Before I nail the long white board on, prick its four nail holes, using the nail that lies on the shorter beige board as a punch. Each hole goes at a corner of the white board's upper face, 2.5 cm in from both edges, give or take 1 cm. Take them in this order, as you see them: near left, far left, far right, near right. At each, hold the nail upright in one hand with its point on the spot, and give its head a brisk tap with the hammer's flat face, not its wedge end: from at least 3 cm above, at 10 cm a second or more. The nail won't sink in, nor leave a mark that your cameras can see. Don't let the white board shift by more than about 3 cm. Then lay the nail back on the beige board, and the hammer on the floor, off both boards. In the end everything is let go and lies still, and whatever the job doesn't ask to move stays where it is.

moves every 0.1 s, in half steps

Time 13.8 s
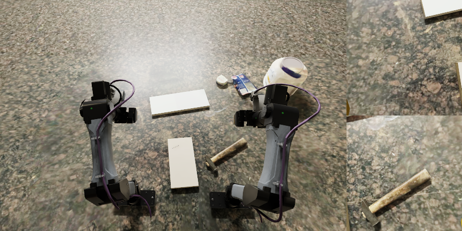C558 R583667348501589546600500498093 L447667354503588547600499496093

R493510496496506502475 L518508498497504501460
R487522491495514504475 L536516492493510503460
R480536483491524506487 L560528489490516505460
R474542478490532508500 L570534481487516506468
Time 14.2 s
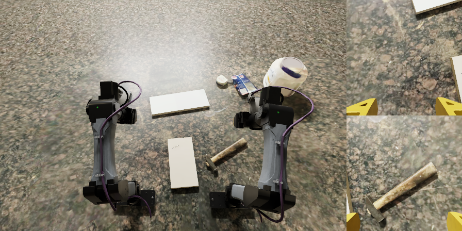C558 R580673347500592540600503494069 L455670354506590543599499487037

R481530478494534506500 L563530479487512506478
R484528478495538504500 L560528477488510507493
R485530479495540504500 L561530475488510507500
R487530480495538504500 L557534475486510507500
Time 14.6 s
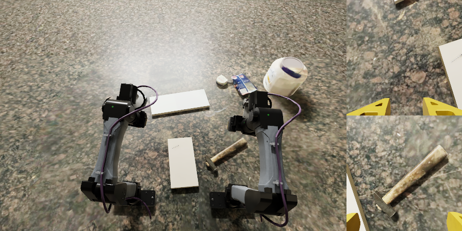C558 R576680343501594533598506480069 L467675351508593536597501476023

R487534480493540503500 L558534476486510507500
R489536481493542503500 L559538479485510509500
R489534481493540503500 L555542481485510509500
R490536479495540504500 L558546480482510510500
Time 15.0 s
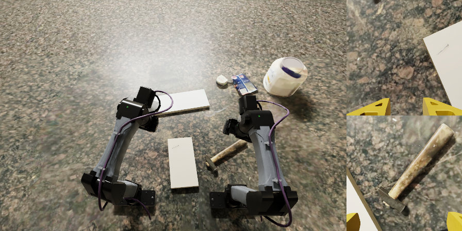C558 R572687341503597526593507464069 L478680348509595530594502466023

R490538479495542504500 L560546481482512510500
R491536480493538503500 L556542484485510509500
R492536483493538503500 L557546482484512511500
R491540485493540503500 L557546482484512511500
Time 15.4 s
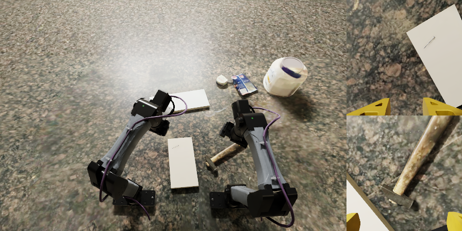C558 R569694338503598519586508449069 L489686345508597521590502457023

R491542485492538502500 L556542484486512510500
R494546484490538501500 L557546485486512510500
R494548487489540502500 L560546484487514509500
R496548488489536502500 L555542488487512509500
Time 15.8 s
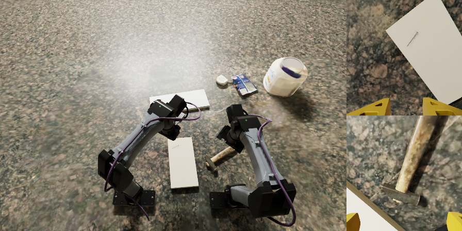C558 R567702336503599514576507435069 L500692343505599513585503448023

R495554490486536503500 L558546487487514509500
R495554490486534503500 L558544487488514507500
R492552490487532506500 L558538487490514505500
R494536491491524503500 L540522493492508502500
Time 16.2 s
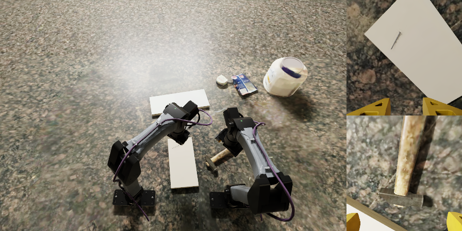C558 R566710335503600508565504424069 L508701340500600506580503440023

R493530493492522505500 L534516496494506501500
R493526493492520505500 L531512496496506500500
R493530488490518505500 L535512494494508498500
R494528487488516504500 L532512495493506500500
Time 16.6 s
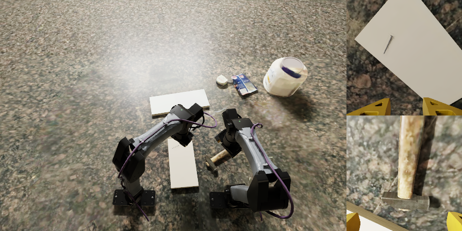C558 R566713335502600506559504419069 L512704340499600505578504437023

R496524488490514505500 L529510495494506498500
R496518488491512503500 L525506495494506498500
R497518486491510503500 L523504491494506498500
R497518486489510502500 L523506491494504498500
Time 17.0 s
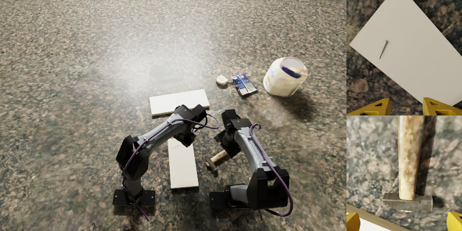C558 R565715335501600505555504417069 L515706340498600504576504436023

R498520484489510502500 L523508491492506497500
R498518484489510502500 L522506492492504497500
R498514484491508503500 L516502494495504497500
R500510486492506502500 L513498494495504497500
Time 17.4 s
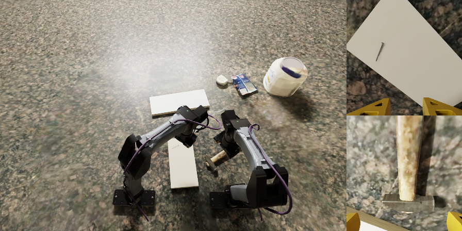C558 R565717335500600504553503416069 L516708340498600503576503435023

R500508486492506502500 L512494493495504497500
R501506484492506502500 L510494492495502497500
R501506484490504501500 L510494492495502497500
R503506485490504501500 L507496493
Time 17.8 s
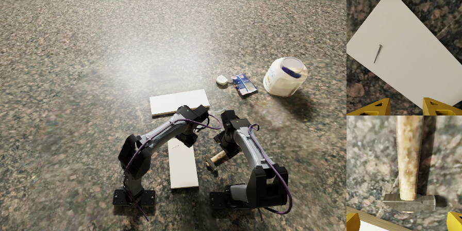C558 R564717335499600503552503415069 L517707340500600503576502435023

R501504487493502500500 L503500492
R501502487493502500500 L499502494
R501500487 L497502493
R502500489 L494500494
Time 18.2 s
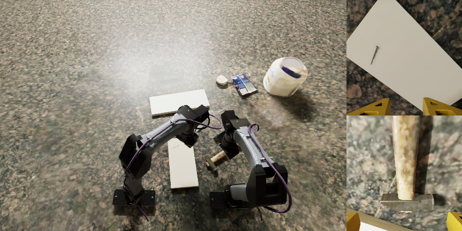C558 R565718334499600501551501414069 L518707340500600501575500434023

R501500491 L494498494
R500500496 L495498497
hold
hold
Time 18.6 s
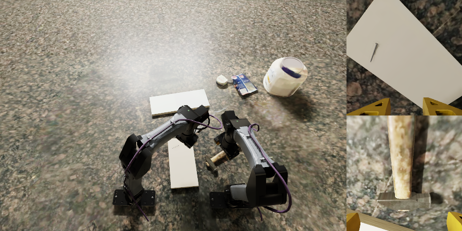C558 R565718334499600500551500414069 L518707339499600500575501434023

hold
hold
L490506508500508504500
L480512513496516507500
L460526524492528512500
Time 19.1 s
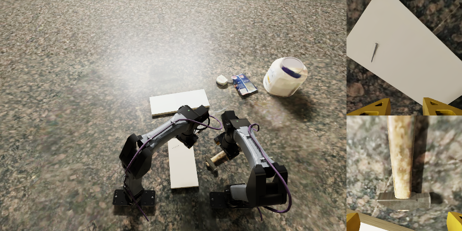C558 R565718334499600500551500414069 L517708339498600499571501430023

L445540534489538517500
L453534529492528516500
L454538523491532518500
L456540517491532518500
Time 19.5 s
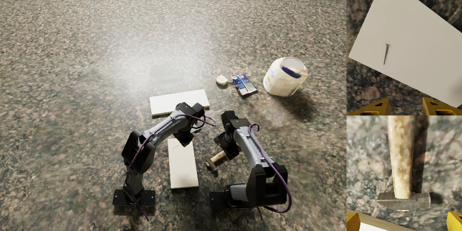C558 R565718334499600499551500414069 L513712343494600494560499420023

L452542519493532519500
L456534517495522518500
L459536512496520517500
L464538508495518516500
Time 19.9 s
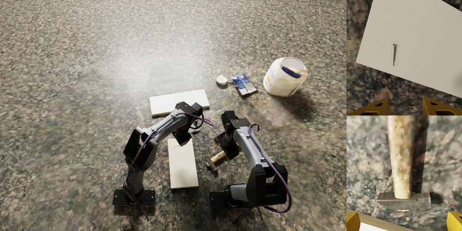C558 R565718334499600499551500414069 L510715345489599493549499413023

L464540508495516516500
L466542509495514516500
L469540508497512515500
L471534508499508513500
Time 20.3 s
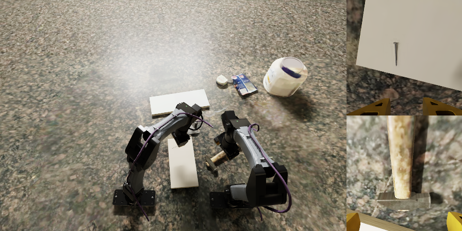C558 R565718334499600499551500414069 L508718345485598491543498410023

L473534509499508513500
L476536508499508513500
L476534508500506512500
L478530508501504510500
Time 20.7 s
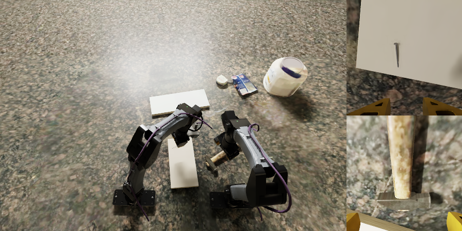C558 R565718334499600499551500414069 L507720345483598491539498408023

L478524508502502508500
L480522506502500508500
L480522506501500510500
L478522505501500510500
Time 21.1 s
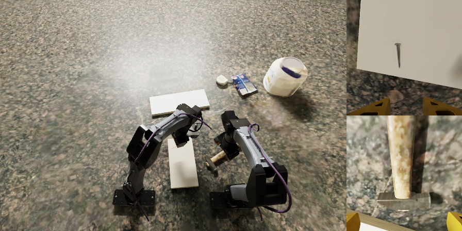C558 R565718334499600499551500414069 L507721346481598491538499407023

L482518505500500507500
L487510506
L495504504
hold
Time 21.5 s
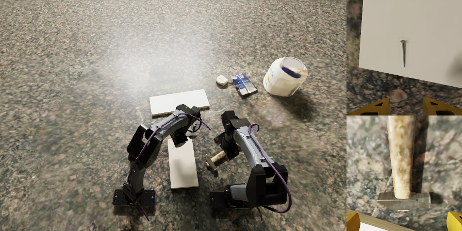C558 R565718334499600499551500414069 L505723347479597492538500408023

hold
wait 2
R504524505 L500512500498500503500
R509548508 L500526500497500505500
R511574512503498499500 L499540502497498508500
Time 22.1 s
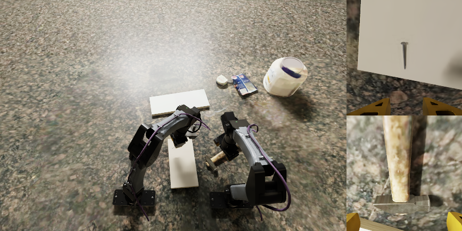C558 R565722333500600497551498414069 L504726347477597490538500407023

R512582518504496500500 L499544502497498508500
R510568525509496501500 L501536503498498506500
R508558529512496500500 L503530502501498506500
R503548528513496501500 L503526502501498506500
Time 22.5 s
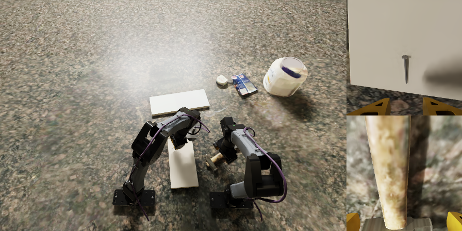C558 R567733333500600495551496414069 L504732347474596488538499407023

R502544523512496500500 L503522499
R502536518510496499500 L502520501500498504500
R501526517509498501500 L503514499
R502522516509498501500 L503510499
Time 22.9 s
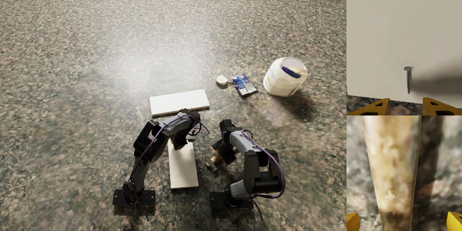C558 R566738334499600497552498415069 L504735347472595488537499407023

R503520514507498500500 L503508499
R503522509506498499500 L504508498501496503500
R502524508 L502510497
R503518507 L502508497
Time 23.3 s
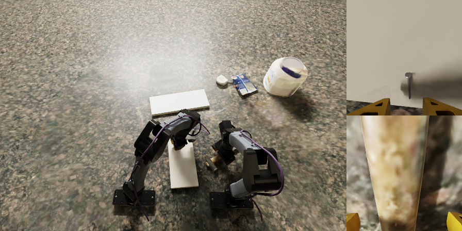C558 R566741334499600498552498415069 L504736347472595488537499407023

R503516507 L502506497
R502514508 L502506497501498503500
R503512507 L502506497
R503510507 L500506496
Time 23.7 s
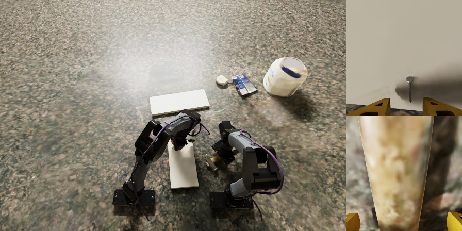C558 R566742334499600498552499415069 L504737348471595488537499407023

R504506505 L503504495
R502506504 L503502495
R502506504 L503500495
R503506502 L503500495
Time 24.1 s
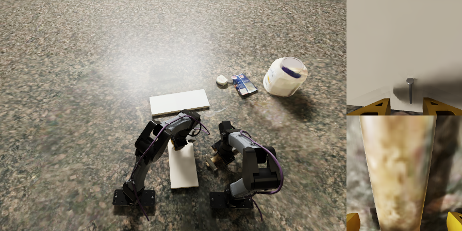C558 R566743335499600499552500415069 L504737347471595488538499407023

R503504502 L503500495
R503502502 L502500497
R502500504
hold
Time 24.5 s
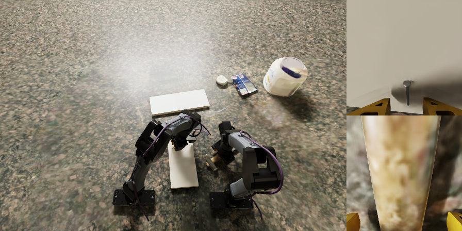C558 R566743335499600500553500415069 L504738347471595488538500408023

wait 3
L498502499
L498506499
L498510499
L498514499
L500512500
L502510501
